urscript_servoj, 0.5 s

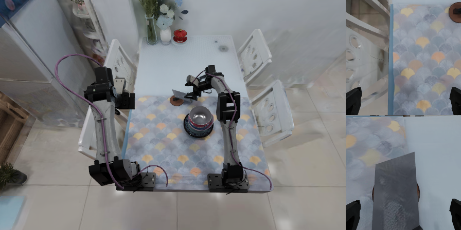R joints 6 151 129 -50 -58 -71, 534 -32 92, 8 86 -51, 100 -7 3, 90. L joints 13 73 91 -80 6 11, 270 273 325, 48 0 -88, 0 -100 1, 90. Camera -191 31 976, 52 2 -85, 2 -100 -1
servoj([0.0981, 2.6304, 2.2588, -0.8812, -1.0057, -1.2413]) # right
rq_move(0) # right
servoj([0.2235, 1.2789, 1.5873, -1.3900, 0.1104, 0.1914]) # left
rq_move(0) # left

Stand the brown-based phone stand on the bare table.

servoj([0.1063, 2.6712, 2.3003, -0.9447, -1.0506, -1.2649]) # right
